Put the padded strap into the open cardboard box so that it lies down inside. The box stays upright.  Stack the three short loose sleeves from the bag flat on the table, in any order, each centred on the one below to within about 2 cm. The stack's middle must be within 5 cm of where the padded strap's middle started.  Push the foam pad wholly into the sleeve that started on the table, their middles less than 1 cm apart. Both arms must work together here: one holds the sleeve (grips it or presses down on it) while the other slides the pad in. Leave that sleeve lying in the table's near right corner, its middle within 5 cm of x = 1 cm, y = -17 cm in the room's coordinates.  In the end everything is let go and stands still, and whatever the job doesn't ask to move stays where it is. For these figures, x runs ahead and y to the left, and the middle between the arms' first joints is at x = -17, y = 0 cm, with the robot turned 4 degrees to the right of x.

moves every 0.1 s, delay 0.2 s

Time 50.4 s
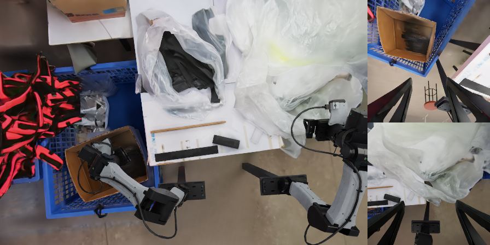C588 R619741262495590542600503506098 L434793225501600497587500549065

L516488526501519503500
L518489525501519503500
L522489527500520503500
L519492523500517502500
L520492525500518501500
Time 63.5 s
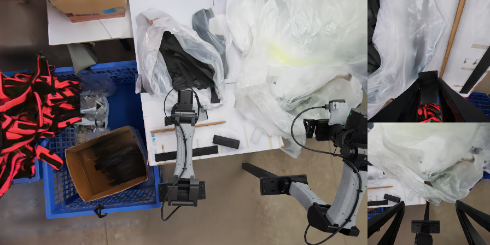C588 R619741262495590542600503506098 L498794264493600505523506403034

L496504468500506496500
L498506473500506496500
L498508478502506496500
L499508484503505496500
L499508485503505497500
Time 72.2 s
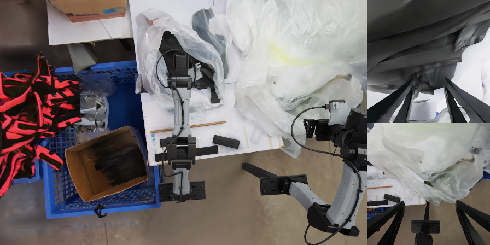C588 R619741262495590542600503506098 L495802310491597524547525415055

L505498505
L505498505
L504498505
L502497504
L500496504
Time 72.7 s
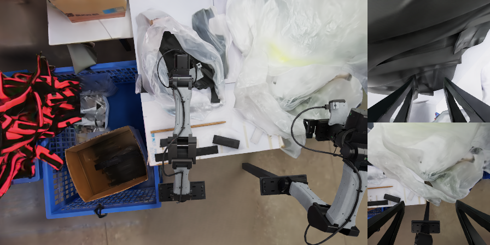C588 R619741262495590542600503506098 L496802310490597524547525415055

L499497502
L500498501
hold
hold
L500502500
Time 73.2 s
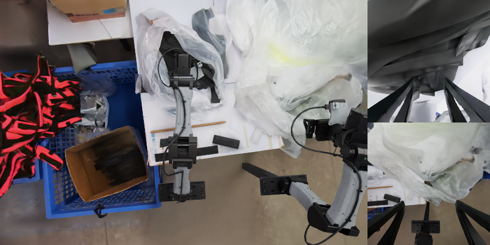C588 R619741262495590542600503506098 L496802311490596525547527416055

L500504500500501500500
L500507501
L499511500
L499511498
L499512497
L499512497
L499511496
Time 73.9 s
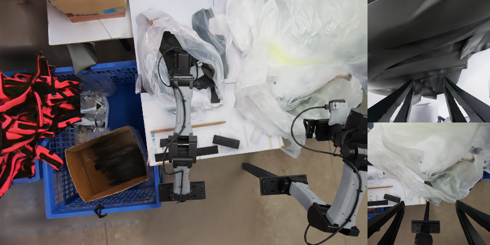C588 R619741262495590542600503506098 L496803313490596527547528417055

L499510494497501500500
L499508494497501500500
L499508494497501500500
L499508494497501500500
L499508494497501500500
L499508494497501500500
L499506495
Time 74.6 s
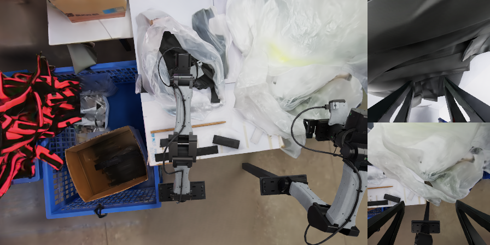C588 R619741262495590542600503506098 L496804313490596527547529417055

L499505496
L499504496
L499504497
L499503497
L499502498
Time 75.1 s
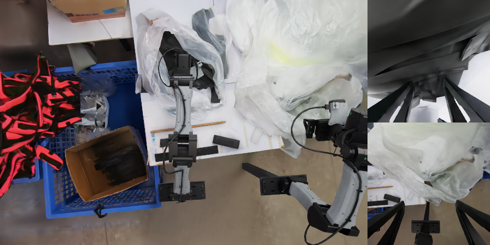C588 R619741262495590542600503506098 L496805313490596526547528416055

L499502498
L499502499
L500502499
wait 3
L500502500
L499504500
L499504500
L500504500
L500503500
L500503500
L500503500
L500503500
L500503500
L500503500
L501502499500500500495
L501500499500500500495
L501500498499500500495
L501500497499500499495
L501500497499500499495
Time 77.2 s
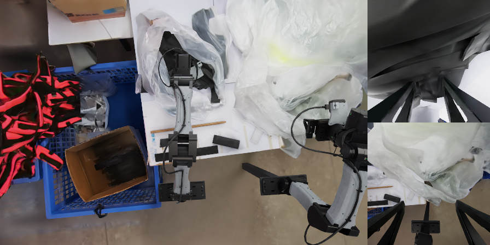C588 R619741262495590542600503506098 L496805313489596526546528416051

L501501497499500499495
L501501497499501499495
L501500497499501499495
L502497496499501499495
L503493496499501499495
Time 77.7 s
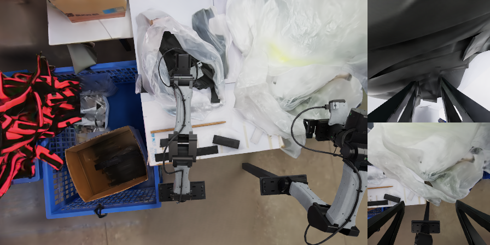C588 R619741262495590542600503506098 L496805313488596526546529416043

L504482492499501499495
L504470489499501498495
L504456480498502498495
L503441478501504498495
L503435479507506497495
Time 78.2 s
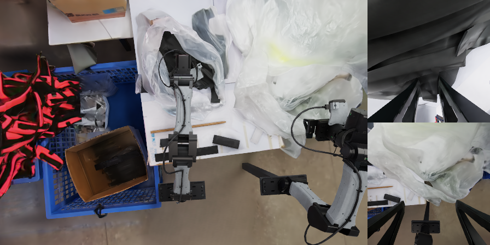C588 R619741262495590542600503506098 L495806306488598515546519413037

L503436476509507497507
L503447473507507497500
L501461469505507497500
L500470465504507497500
L499472462504507497500
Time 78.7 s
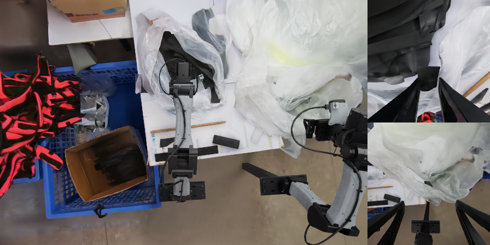C588 R619741262495590542600503506098 L496796292491599512539514409037

L499470478507505497500
L500470480508505497500
L500473475507506497500
L500474467505507497500
L500473480507505497500
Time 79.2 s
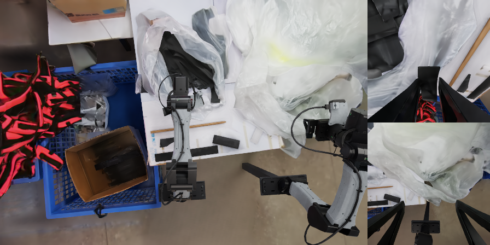C588 R619741262495590542600503506098 L495795276493600505533507406037

L500476479507505497500
L500481472505506497500
L499483466504507497500
L497487467504508497500
L496493468504508497500
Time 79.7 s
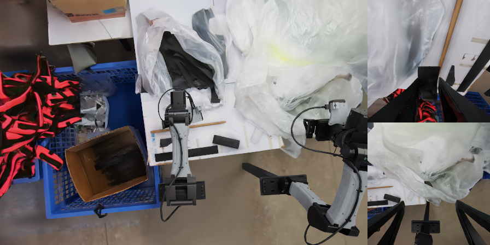C588 R619741262495590542600503506098 L494795261495600501527503404037

L497496473504507497500
L497499479504507497500
L496501486506507497500
L496501489506506497500
L497497494507505498500
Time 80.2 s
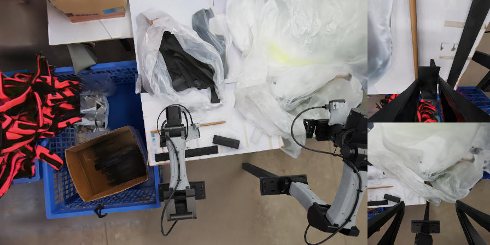C588 R619741262495590542600503506098 L491801246497600494519495402037

L499495500508504498500
L499495504508503499500
L499495505508502499500
L499495506508502499500
L499494506508501499500
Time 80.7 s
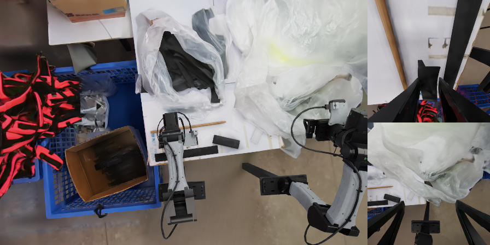C588 R619741262495590542600503506098 L490806240498600492514492401037

L499493507508501499500
L499493509509500499500
L499493511509500499500
L499492511508500499500
L499490511508500499500
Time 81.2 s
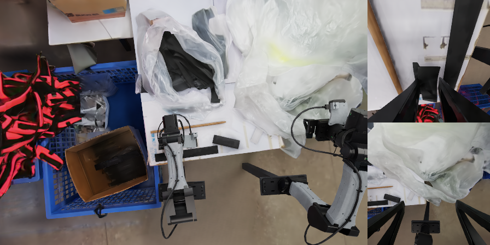C588 R619741262495590542600503506098 L490809239498600491513492401037

L500489511508500499500
L500489511508500499500
L500489511508500499500
L500488511508499499500
L500489510507499499500
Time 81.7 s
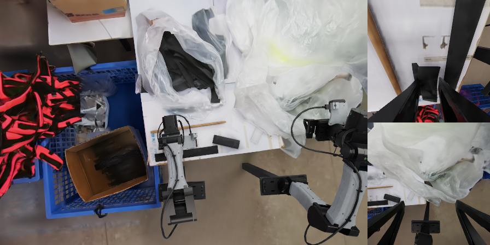C588 R619741262495590542600503506098 L490809239498600492512493401037

L500491508505500499500
L500495506503500500500
L499496506
L499496505
L499496505
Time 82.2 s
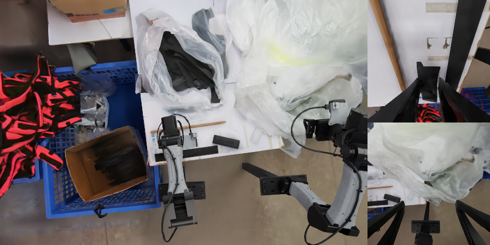C588 R619741262495590542600503506098 L490807240500600497513497401037

L499498503
L500499502
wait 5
L500503500
L499506500
L499507499
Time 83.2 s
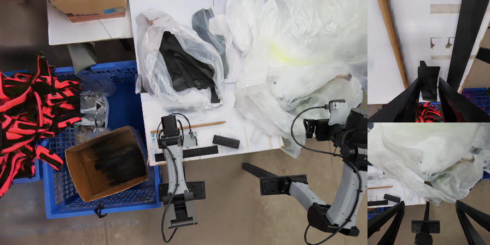C588 R619741262495590542600503506098 L490806242499600499513499401037

L500510495
L501513493
L502514491496500499500
L502514488495500499500
L502513487494500499500
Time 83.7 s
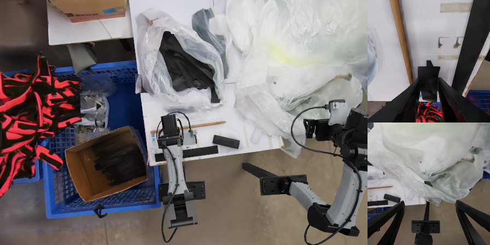C588 R619741262495590542600503506098 L489807245499600504513504401037

L502512487494500499500
L502512488494500499500
L502512488494500499500
L502509490496500499500
L501505494
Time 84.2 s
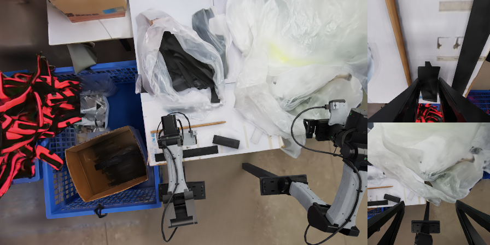C588 R619741262495590542600503506098 L490809243499600500513501401037

L500502498
hold
L500500500500500500540
L500500500500500500540
L500500500500500500526
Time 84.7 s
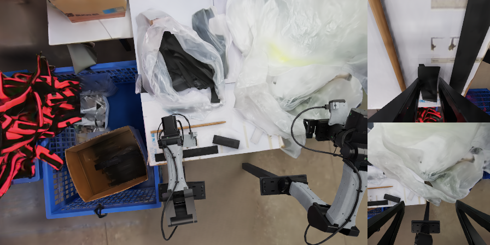C588 R619741262495590542600503506098 L490810242499600499513499401056

L500500500500500500507
hold
hold
hold
hold
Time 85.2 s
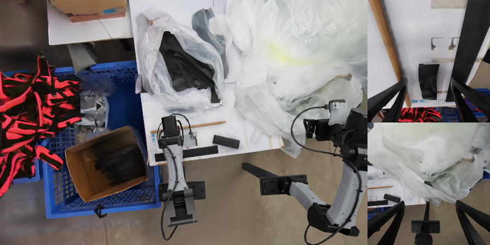C588 R619741262495590542600503506098 L490810242499600499513499401082

L500499500
L500498500
L500490500
L500482501
L501468510
L502456523504500501500
L505450538506500501500
L509452545506499501500
L515464547506498500500
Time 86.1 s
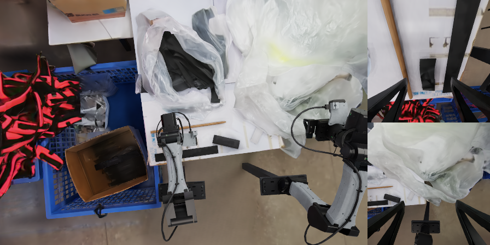C588 R619741262495590542600503506098 L490799244500600496512496401082

L520476543505496498500
L521483536504495497500
L525488535505493496500
L529492535507492495500
L533495536508492494500
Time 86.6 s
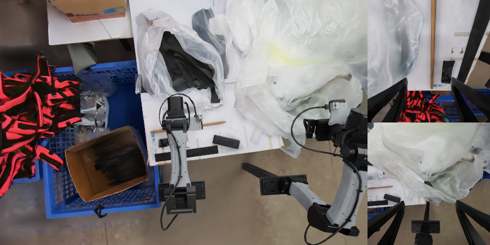C588 R619741262495590542600503506098 L496791261501600503514503401082

L534497538509491494500
L534497538510490493500
L534498538510490493500
L525496526507492494500
L523497528507491494500
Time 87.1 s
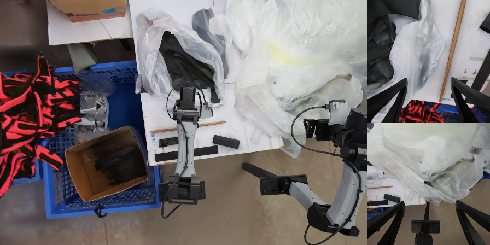C588 R619741262495590542600503506098 L508792275506599514523512403082

L523499534510490493500
L523499535510491493500
L521503534510490492500
L518504539512488491500
L514503530510490492500
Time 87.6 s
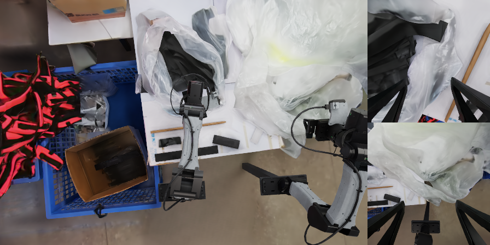C588 R619741262495590542600503506098 L515795287511596527534522409082

L512509521506491492500
L511512518505493493500
L510516515503493494500
L508514507500495495500
L507513504500497496500
